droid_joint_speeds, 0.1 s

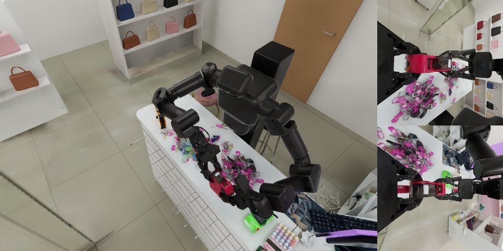R joints 106 -157 -112 -115 -78 68 -1, 345 156 170, 6 65 -76, 100 -9 0, 47. L joints -4 46 8 -118 2 24 -99, 351 232 140, -6 -70 -71, -100 9 0, 47. Camera 808 438 1177, -46 -47 -75, -73 69 0

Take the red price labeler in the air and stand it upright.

[-0.01, 0.00, -0.01, 0.01, -0.01, 0.01, 0.01, 0.24, -0.02, 0.01, -0.01, -0.01, 0.02, 0.02, 0.00, 0.98]
